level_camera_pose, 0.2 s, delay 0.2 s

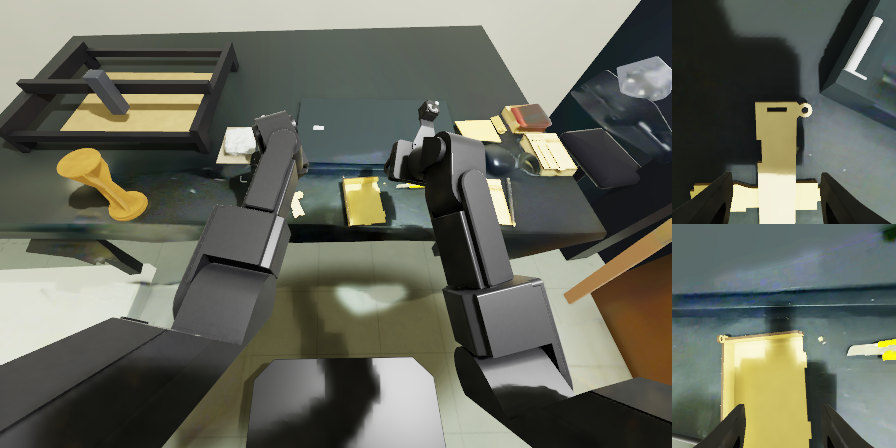R 126 421 386, -28 78 56, 95 30 5, 40. L -121 504 428, -6 99 16, 91 -1 41, 47. Base. Camera 546, 0 86 52, 100 0 0
R531605347472578556595530505040 L470626357494599516591499541047 B500500500

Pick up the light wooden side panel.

L470627357493599515591500541048
